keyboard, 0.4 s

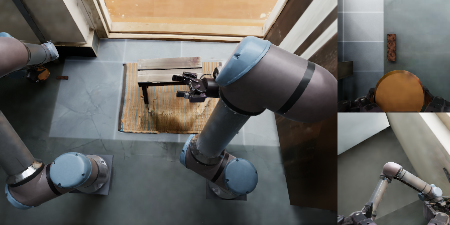R 17 755 361, -96 -26 -5, -16 42 89, 87. L -703 1115 598, 0 100 0, -4 0 -100, 82. Camera 1170, 0 95 32, 100 0 0

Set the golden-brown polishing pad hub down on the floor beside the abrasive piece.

L> f27 w9 x40
